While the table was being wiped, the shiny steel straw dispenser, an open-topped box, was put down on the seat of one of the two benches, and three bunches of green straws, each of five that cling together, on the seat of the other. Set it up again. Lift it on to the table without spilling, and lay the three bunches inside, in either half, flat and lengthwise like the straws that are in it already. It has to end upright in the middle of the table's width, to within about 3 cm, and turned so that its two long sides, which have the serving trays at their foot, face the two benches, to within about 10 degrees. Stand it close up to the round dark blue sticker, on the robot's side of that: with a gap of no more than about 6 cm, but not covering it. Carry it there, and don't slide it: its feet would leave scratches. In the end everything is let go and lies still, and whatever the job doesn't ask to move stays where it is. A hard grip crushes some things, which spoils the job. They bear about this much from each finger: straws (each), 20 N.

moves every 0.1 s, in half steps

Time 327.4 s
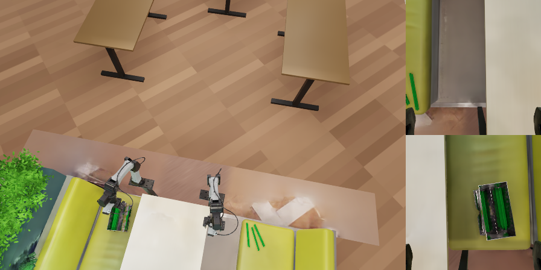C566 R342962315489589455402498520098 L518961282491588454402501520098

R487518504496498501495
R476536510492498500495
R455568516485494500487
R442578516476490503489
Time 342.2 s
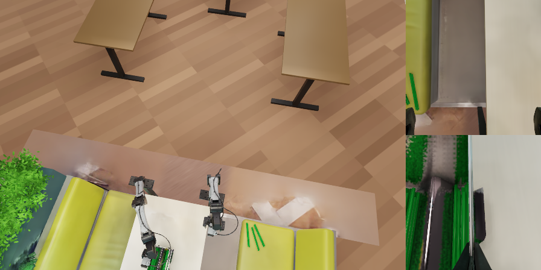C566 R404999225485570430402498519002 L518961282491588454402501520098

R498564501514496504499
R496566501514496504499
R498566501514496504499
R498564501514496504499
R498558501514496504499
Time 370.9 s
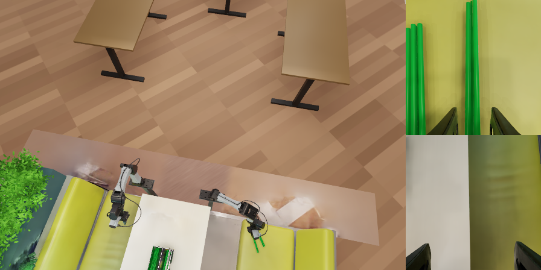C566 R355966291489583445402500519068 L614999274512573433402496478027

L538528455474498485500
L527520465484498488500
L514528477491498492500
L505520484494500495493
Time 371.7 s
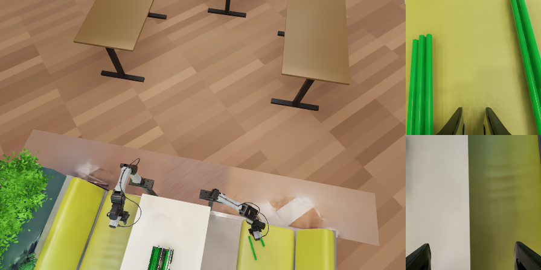C566 R355966291489583445402500519068 L619999270516566427402500478019

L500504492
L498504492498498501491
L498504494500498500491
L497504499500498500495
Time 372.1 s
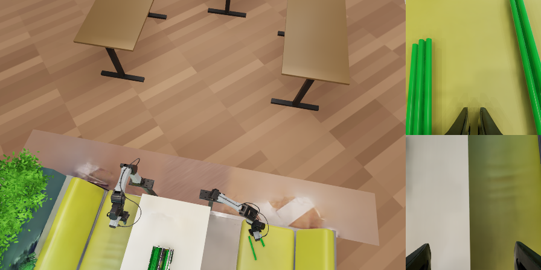C566 R355966291489583445402500519068 L619999269517565426403500478010

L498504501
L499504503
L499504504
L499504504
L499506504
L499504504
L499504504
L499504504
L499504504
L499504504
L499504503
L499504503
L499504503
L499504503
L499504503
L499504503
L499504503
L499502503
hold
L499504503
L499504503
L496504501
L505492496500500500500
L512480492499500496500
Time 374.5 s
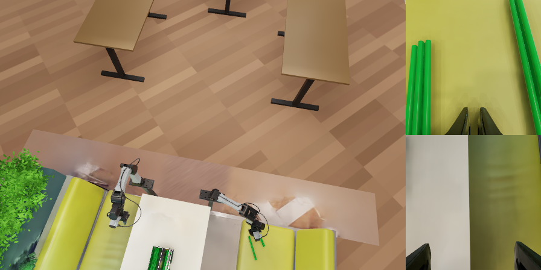C566 R355966291489583445402500519068 L619999269517564425403500477010

L506456492499500498514
L499430490499500498514
L487414473502500499519
L487396450497500499512
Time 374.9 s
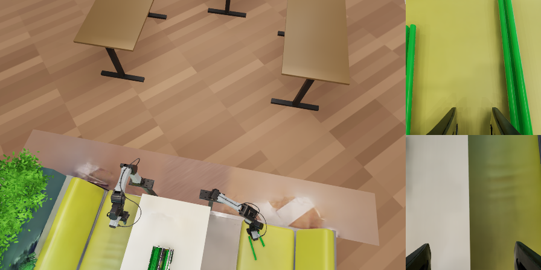C566 R355966291489583445402500519068 L613999271515570430403497476032

L494398412491502492509
L498408392486502490500
L505448396486500488500
L515480407486498488500
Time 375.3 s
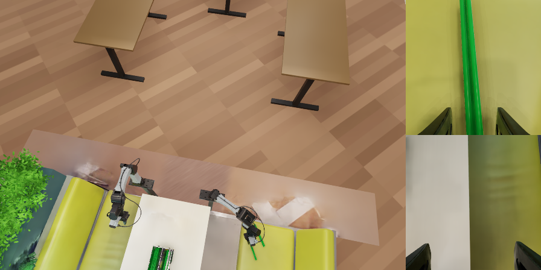C566 R355966291489583445402500519068 L606999259513571431402497479037

L532498427484496488500
L531518453487496491500
L525518471488496495500
L525508471487498493500
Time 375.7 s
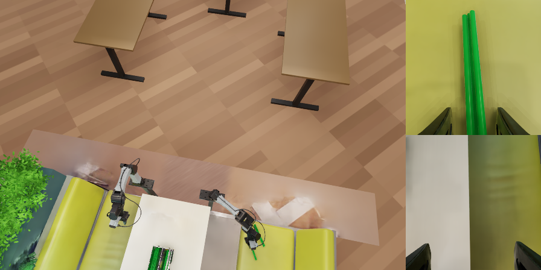C566 R355966291489583445402500519068 L609999252517567428403500478037

L510508484493500498481
L502506493496500501481
L499508503501500504489
L497508503
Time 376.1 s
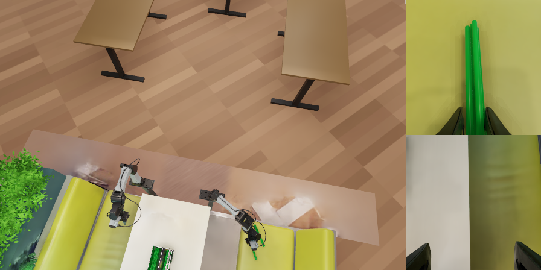C566 R355966291489583445402500519068 L611999250518564426403501477019

L496508501
L494508502
L494508502503500503491
L494508502503500503491
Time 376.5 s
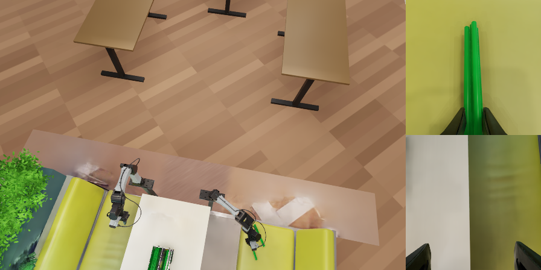C566 R355966291489583445402500519068 L611999250518564426403501477014

L495508504503500503495
L495508504
L495508506
L495508504
L495508504
L493508504
L493508504
L494508506
L495508506
L495508506
L493508504
L493506504
L500496500501500502495
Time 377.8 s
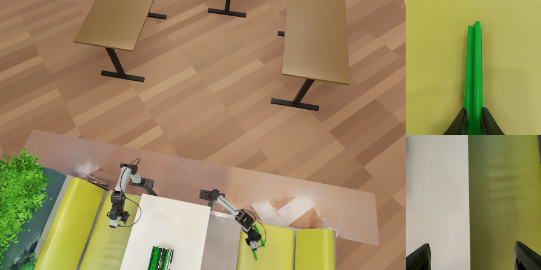C566 R355966291489583445402500519068 L611999250518564426403501477012

L505486496498500501509
L510474491497500499500
L514464485497500497500
L508434491497500499500
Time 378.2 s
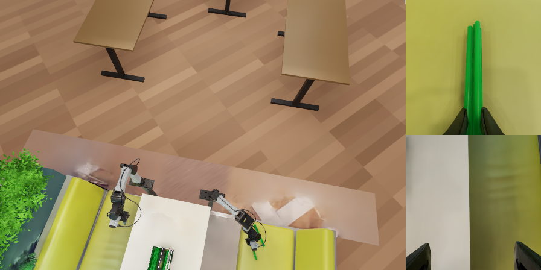C566 R355966291489583445402500519068 L611999250518565426403501477012

L501404497500500500500
L481362500501502502500
L480320483494506495500
L474282462486510488500
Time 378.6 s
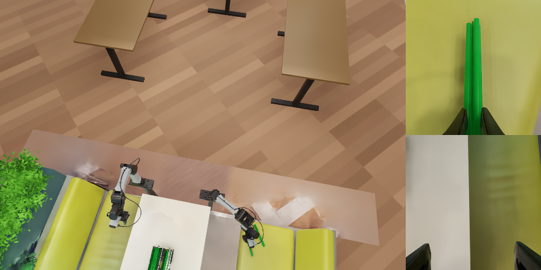C566 R355966291489583445402500519068 L601999258512574434403494476012

L468264445480512481500
L456266445478514482500
L445278452478514484500
L440288462481512487500
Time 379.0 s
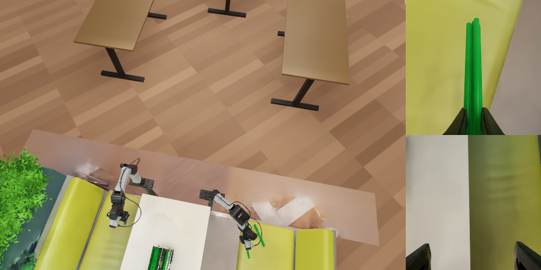C566 R355966291489583445402500519068 L590999254509573432401496483012

L436292468484512488500
L432290469484512488500
L427292472484512490500
L420298477485510492500
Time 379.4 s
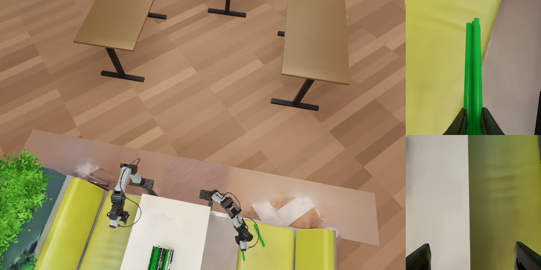C566 R355966291489583445402500519068 L577999252506572431401499490012

L415308482486510496500
L402320486489510497500
L392330489490510501500
L379340489490510501500
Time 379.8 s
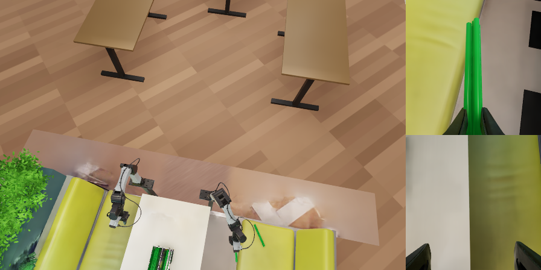C566 R355966291489583445402500519068 L560999251501573431400499497012

L374342485486508502500
L368348478484508503500
L364354473480506504500
L358368473479504507500
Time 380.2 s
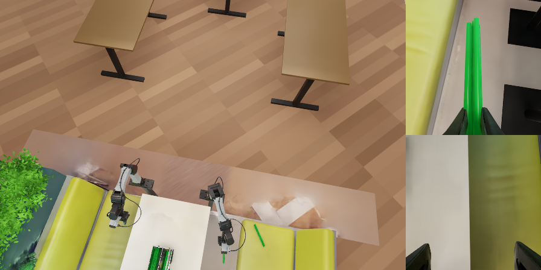C566 R355966291489583445402500519068 L536999249494574434400496505012

L353378472480502508500
L351382471478500511500
L350380467474500512500
L351380464473498513500
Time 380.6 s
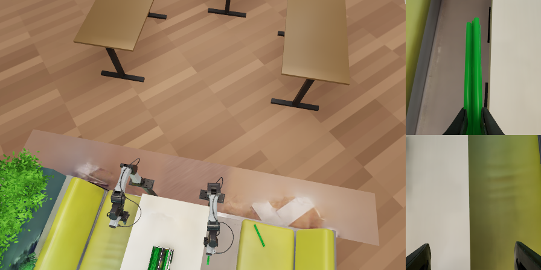C566 R355966291489583445402500519068 L509999247487575435401493513012

L351384464473498515500
L350390463474498517500
L350400463476498518500
L354408461478496517500
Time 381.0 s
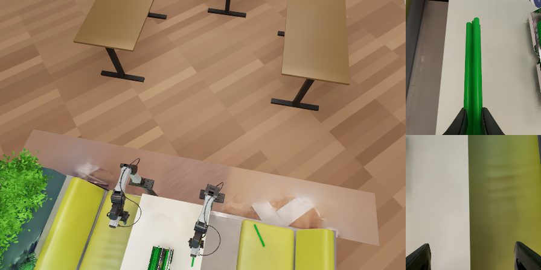C566 R355966291489583445402500519068 L482992244482573434402491518012

L355412459479496515500
L364418458478496511500
L368424459478496509500
L377432461478496505500
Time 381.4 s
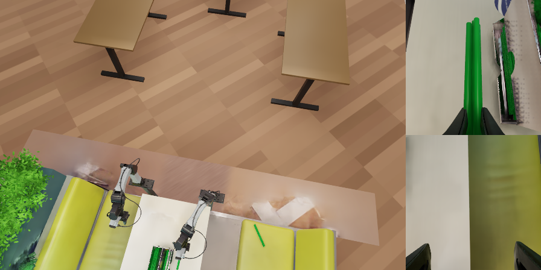C566 R355966291489583445402500519068 L458990239481573434402493521012

L383438459480496502500
L388442457481496500500
L391446460481496500500
L396448461482496497500
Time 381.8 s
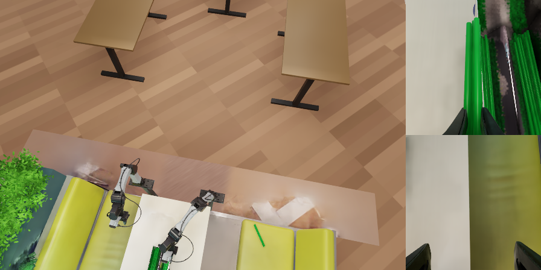C566 R355966291489583445402500519068 L438991234484572433403500523012

L399450464482498497500
L420450470485498498500
L442452480487498500500
L474450489489496504500
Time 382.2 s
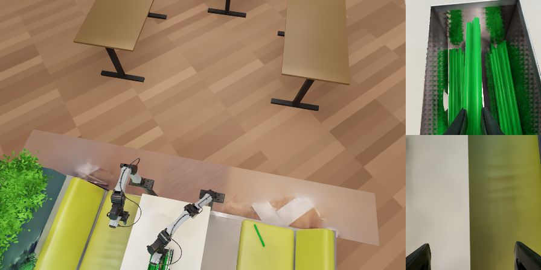C566 R355966291489583445402500519068 L423993230487571431403506524012

L492446496490496507500
L505446496490496507500
L500438492487496512500
L496434489486496515500
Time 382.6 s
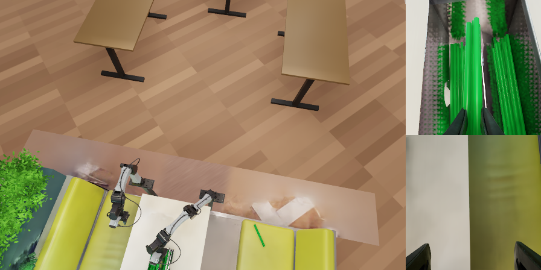C566 R355966291489583445402500519068 L424994231490573432403509524012

L492434488484498515500
L492444488486498515500
L495454491489500512500
L496458495490500509500
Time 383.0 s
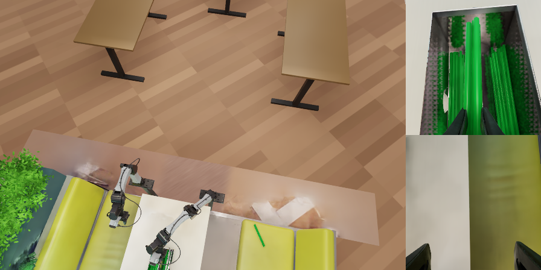C566 R355966291489583445402500519068 L423991230488570430403506523012

L499464498494500508500
L502468499495500506500
L503478501
L502486499
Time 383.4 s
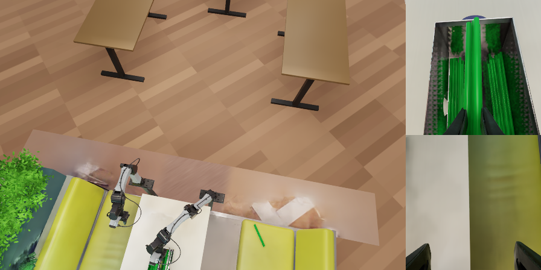C566 R355966291489583445402500519068 L423987230486568428403504522012

L502494499
hold
hold
hold
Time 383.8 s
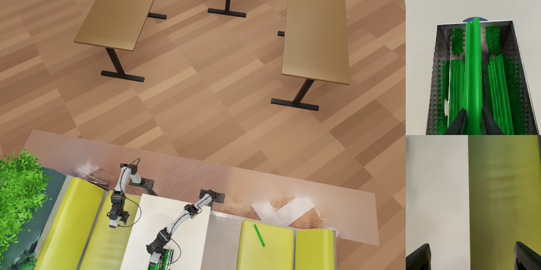C566 R355966291489583445402500519068 L423986229486568428403504522012

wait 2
L488508489501500510500
L478518477501500518500
L468532464503500529500
L457550455505500536500
L460586464515502527500
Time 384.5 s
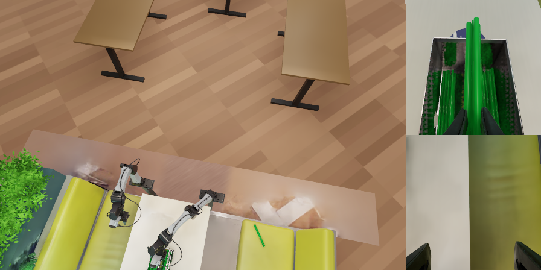C566 R355966291489583445402500519068 L421983225478563426403490521012

L466624479523504514500
L472652492530506501500
L477656501528508496500
L482646503524506495500
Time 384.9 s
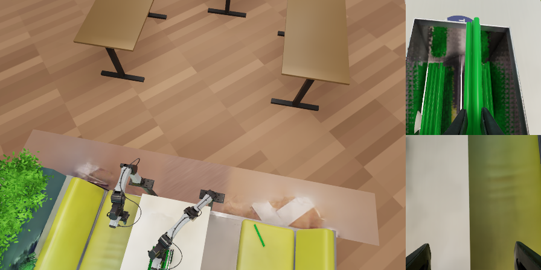C566 R355966291489583445402500519068 L419995223474568431403484520012

L487636504519506494500
L488616502514504498500
L487598500510502499500
L489580499506502500500
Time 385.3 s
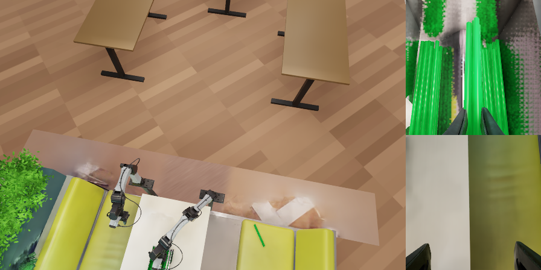C566 R355966291489583445402500519068 L418999223475572435403485520012

L491562499
L492558500506502498500
L494546502506502498500
L494538502504502501514
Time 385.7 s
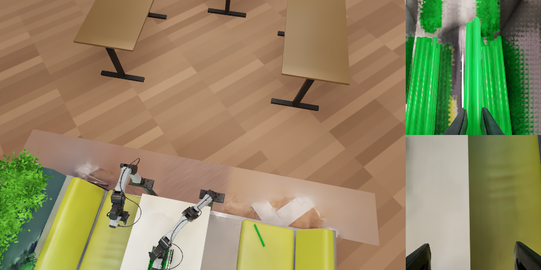C566 R355966291489583445402500519068 L418999223475572435403485520015

L494540502506502498512
L495542504506502498506
L497538505508502498500
L497538505508502498500
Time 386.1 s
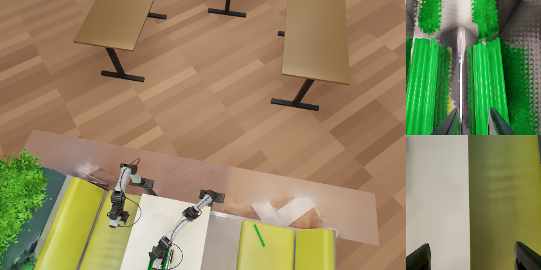C566 R355966291489583445402500519068 L418999223474571435404484521025

L497538505508502498500
L499538504507502496500
L501536504505502496500
L501532502505500496500
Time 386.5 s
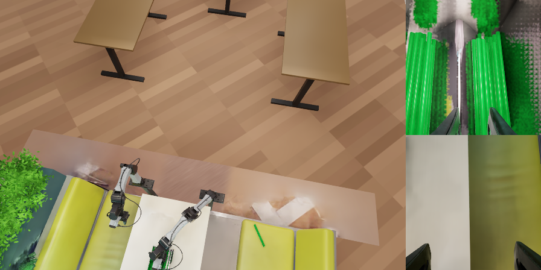C566 R355966291489583445402500519068 L417999223474573437404484521025

L501520502
L500506500
L499494498
L499486498
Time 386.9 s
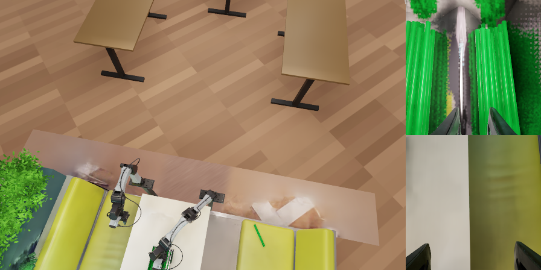C566 R355966291489583445402500519068 L417999224475574438403485521025

L499486498
L499488498
L499488498
L499488498
L500490500
L500494500
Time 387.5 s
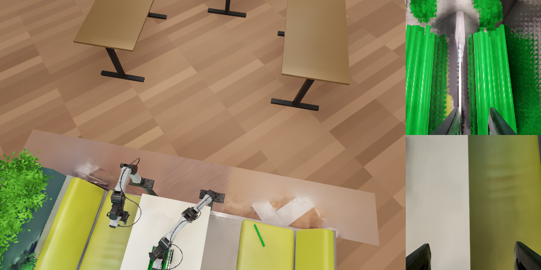C566 R355966291489583445402500519068 L417999223474574438403484521025

hold
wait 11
L502472499498500501500
L502448499496500501500
L502406508494500502500
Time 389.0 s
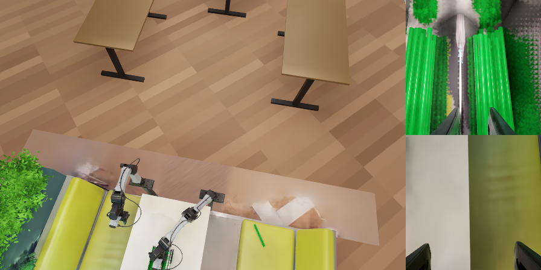C566 R355966291489583445402500519068 L417999223474574437404484521025

L503378516492500500500
L509366541493498498500
L516366564493498498500
L534378584496498493500
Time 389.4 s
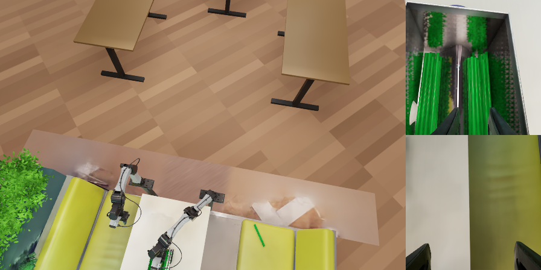C566 R355966291489583445402500519068 L418993227474570434404483521025

L547374592496498493500
L595406577493496490500
L638444562493494483500
L670484548492492480500
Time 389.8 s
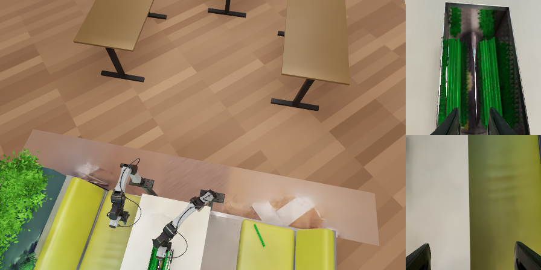C566 R355966291489583445402500519068 L433980242478572434403489520025

L671484527486494481500
L665488520485494486500
L660490522486496488500
L656502523491496490500
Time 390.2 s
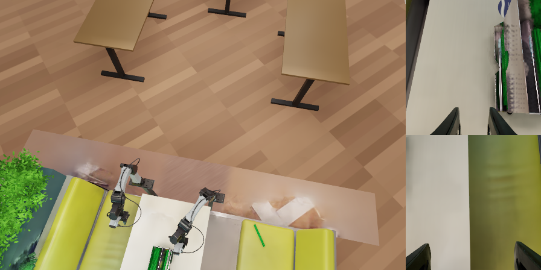C566 R355966291489583445402500519068 L463980248489572432401498513025

L654516524495496491500
L649532521501496496504
L645546522504496499500
L643552523504498501505
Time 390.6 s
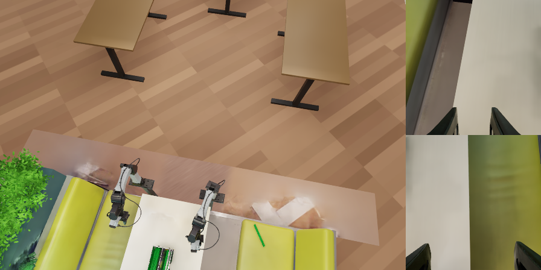C566 R355966291489583445402500519068 L492986252499574433400501503029

L639552524505498503500
L637550523505500503500
L636548521505500503500
L634552521504502501505
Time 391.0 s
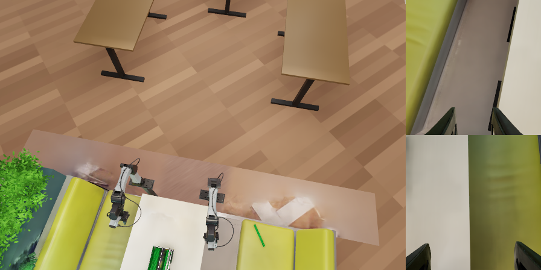C566 R355966291489583445402500519068 L520994256505578437400501492031

L632554522506502500505
L630560522504504501505
L630562522504504501500
L629578523505506503500
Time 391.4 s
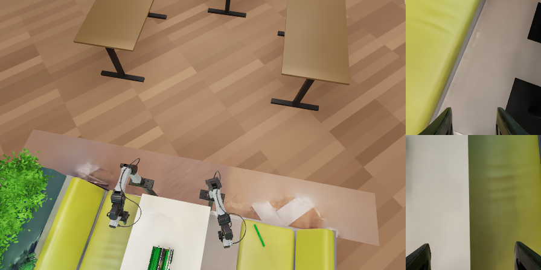C566 R355966291489583445402500519068 L547999262511580441402501483037

L623592525508506504500
L617598527505506503500
L617600527503506503500
L613604528503506501500
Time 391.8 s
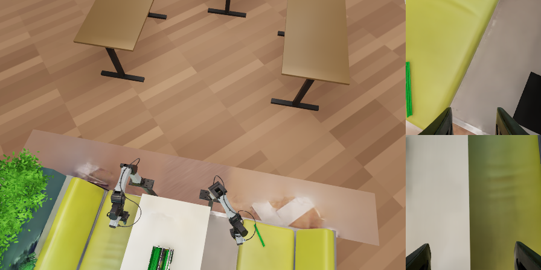C566 R355966291489583445402500519068 L570999268513584447403500476037

L613606528500504500500
L611608528498504501500
L611608528496504499500
L615606525495502497500
